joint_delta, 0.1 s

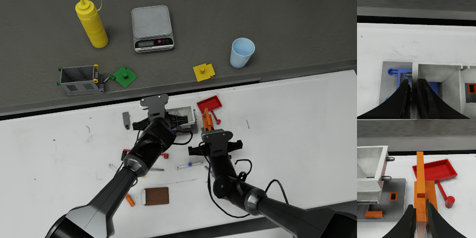R joints 39 102 -42 66 -38 -38, 391 -134 90, 86 -1 -51, -1 -100 0, 8. L joints -41 121 -99 25 45 -53, 454 15 109, 56 -4 -83, -1 -100 3, 5. Camera 161 1 794, 38 -5 -92, -14 -99 0

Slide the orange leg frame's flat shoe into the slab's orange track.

R500500500500500500492 L504507505530497486495
